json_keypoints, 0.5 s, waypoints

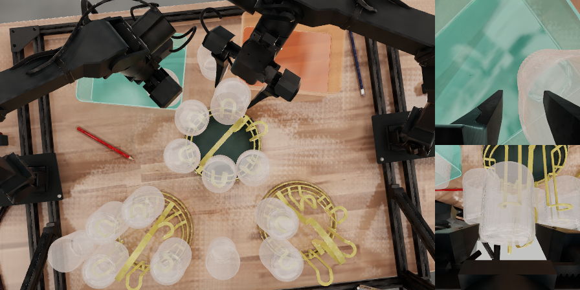R 122 -43 206, -56 48 -67, -63 -77 -2, 71. L 211 134 89, 8 -11 -99, -79 -61 0, 30. Camera 0 9 799, 4 -1 -100, -11 -99 1
{"right": {"points": [190.0, -101.0, 286.3, 151.2, -7.9, 206.9, 93.4, -78.2, 204.9]}, "left": {"points": [200.7, 147.5, 207.4, 191.2, 118.8, 88.7, 230.3, 149.3, 88.6]}}

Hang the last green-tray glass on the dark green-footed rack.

{"right": {"points": [182.6, -91.8, 265.4, 142.1, -9.3, 179.1, 93.4, -69.0, 179.3]}, "left": {"points": [200.3, 147.8, 204.9, 202.8, 128.1, 86.1, 218.6, 140.4, 86.1]}}
